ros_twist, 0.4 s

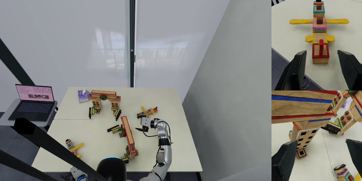R 383 -114 202, 34 85 -41, 91 -18 38, 69. L 169 270 60, 75 54 -39, 58 -81 -1, 46. Camera -62 -68 1000, 68 -4 -73, -3 -100 2

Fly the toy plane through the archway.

right_twist: {linear: {x: 0.000, y: 0.000, z: 0.000}, angular: {x: 0.00, y: 0.00, z: 0.00}}
right_gripper: {position: 0.070}
left_twist: {linear: {x: 0.022, y: 0.020, z: -0.059}, angular: {x: -0.02, y: 0.00, z: 0.00}}
left_gripper: {position: 0.045}
